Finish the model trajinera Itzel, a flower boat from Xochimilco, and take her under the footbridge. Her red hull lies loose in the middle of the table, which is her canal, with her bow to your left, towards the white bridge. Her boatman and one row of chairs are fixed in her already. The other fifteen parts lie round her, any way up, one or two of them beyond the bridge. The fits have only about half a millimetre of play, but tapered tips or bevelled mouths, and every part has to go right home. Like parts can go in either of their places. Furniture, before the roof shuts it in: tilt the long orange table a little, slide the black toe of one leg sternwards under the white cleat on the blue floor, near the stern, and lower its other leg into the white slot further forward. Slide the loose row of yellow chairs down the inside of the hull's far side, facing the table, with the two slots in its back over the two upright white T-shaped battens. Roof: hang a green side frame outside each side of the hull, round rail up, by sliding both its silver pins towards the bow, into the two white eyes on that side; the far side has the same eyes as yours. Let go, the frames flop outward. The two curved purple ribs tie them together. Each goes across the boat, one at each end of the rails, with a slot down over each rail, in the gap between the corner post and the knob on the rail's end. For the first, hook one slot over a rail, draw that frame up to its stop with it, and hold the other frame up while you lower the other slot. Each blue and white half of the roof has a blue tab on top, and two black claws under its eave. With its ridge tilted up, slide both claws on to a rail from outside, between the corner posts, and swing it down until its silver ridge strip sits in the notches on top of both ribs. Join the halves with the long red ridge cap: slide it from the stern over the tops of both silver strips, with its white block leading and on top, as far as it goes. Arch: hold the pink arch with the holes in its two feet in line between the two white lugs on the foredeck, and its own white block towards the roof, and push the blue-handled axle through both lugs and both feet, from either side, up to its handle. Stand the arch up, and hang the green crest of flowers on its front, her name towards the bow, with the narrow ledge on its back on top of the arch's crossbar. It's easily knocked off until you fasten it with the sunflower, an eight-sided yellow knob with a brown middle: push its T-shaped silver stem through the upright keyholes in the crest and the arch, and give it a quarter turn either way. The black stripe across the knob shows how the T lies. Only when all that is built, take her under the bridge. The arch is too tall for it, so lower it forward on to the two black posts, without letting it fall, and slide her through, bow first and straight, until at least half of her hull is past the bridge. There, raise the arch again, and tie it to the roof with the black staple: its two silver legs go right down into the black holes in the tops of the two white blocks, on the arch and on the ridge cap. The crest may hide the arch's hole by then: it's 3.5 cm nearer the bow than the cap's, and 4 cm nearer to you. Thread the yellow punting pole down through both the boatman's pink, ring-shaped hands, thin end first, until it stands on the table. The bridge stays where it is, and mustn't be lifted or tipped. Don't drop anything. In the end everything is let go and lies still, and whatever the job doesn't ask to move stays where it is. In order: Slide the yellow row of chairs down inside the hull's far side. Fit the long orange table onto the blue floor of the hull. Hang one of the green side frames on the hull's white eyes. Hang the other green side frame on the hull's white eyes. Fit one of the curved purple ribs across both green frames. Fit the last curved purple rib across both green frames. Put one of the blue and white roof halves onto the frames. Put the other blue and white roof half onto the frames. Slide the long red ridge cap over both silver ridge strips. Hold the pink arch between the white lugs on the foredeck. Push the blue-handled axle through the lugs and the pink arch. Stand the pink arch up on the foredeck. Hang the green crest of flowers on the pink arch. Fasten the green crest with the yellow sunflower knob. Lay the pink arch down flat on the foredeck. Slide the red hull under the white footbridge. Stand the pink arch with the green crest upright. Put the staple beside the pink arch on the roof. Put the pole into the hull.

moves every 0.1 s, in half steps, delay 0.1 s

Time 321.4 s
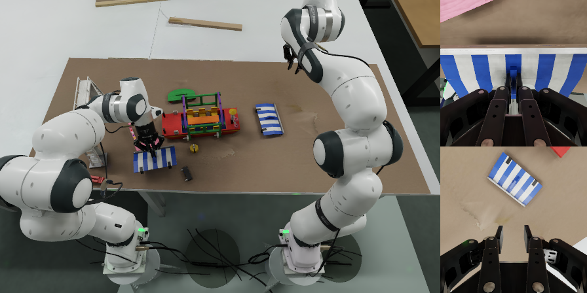C563 R580705442500600500427501568033e593653325 L434764370511588455598498520009e402647298

L512410511514554475492
L513418512514556475492
L512422513513558477492
L512424513513558477492
